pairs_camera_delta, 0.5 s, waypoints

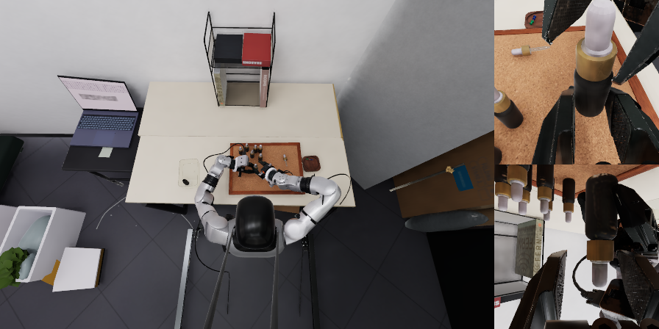R 46 5 953, -59 -38 71, -70 68 -22, 40. L 40 24 994, 93 21 31, -9 93 -37, 22. Camera 1045, -1 -36 -93

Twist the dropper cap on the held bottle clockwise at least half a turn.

R: position x=-3 y=+2 z=+2 rotation rx=-1.7 ry=-13.0 rz=-36.1 grip=+1 | L: position x=+0 y=+0 z=+0 grip=-22
